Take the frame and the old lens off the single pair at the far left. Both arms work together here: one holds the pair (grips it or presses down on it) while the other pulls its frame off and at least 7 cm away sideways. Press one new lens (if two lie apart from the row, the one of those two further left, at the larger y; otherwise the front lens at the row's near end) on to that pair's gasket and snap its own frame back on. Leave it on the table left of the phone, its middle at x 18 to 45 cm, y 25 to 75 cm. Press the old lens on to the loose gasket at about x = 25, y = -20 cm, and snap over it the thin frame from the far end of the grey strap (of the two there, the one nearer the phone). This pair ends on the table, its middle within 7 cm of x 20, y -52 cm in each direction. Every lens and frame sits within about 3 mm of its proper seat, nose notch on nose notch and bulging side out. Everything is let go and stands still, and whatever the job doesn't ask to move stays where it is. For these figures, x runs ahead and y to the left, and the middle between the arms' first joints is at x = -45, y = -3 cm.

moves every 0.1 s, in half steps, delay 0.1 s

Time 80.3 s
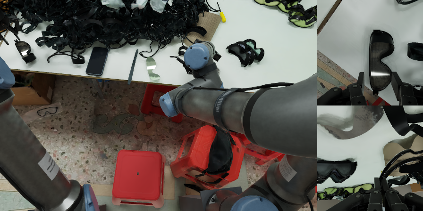C565 R570669395542562566421488561004 L352673398497600500581502558042

R695560451502530501496
R654546446502524501496
R629538445500520500496
R632538442500520500496
R553518473500510500496
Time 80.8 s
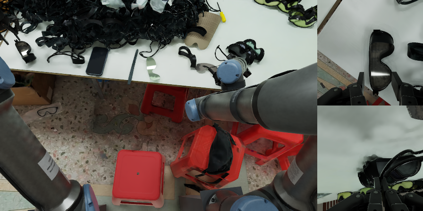C565 R611680382555561557436486576004 L352673398497600500581502558042

R513506494
hold
hold
hold
R500514500
R500524500
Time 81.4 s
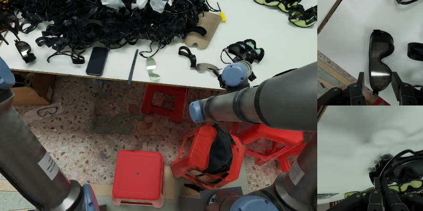C565 R615682380556561556438486577004 L352673398497600500581502558042

R500528500
R500524500
R500520500
R500518500
R500510500
